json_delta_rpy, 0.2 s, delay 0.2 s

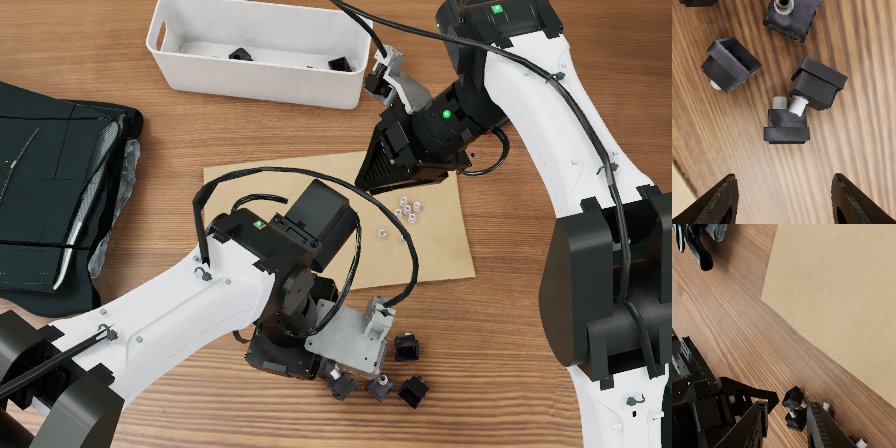R 401 -25 157, -22 67 -71, 35 -62 -70, 22. L 248 42 66, -5 -15 -99, -97 26 1, 46. Camera 6 -7 910, 42 2 -91, 1 -100 -2

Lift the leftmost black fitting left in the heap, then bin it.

{"right": {"grip": 0.25}, "left": {"position": {"x": 0.4, "y": -0.2, "z": -0.1}, "rotation": {"roll": -0.1, "pitch": -0.1, "yaw": 0.0}}}
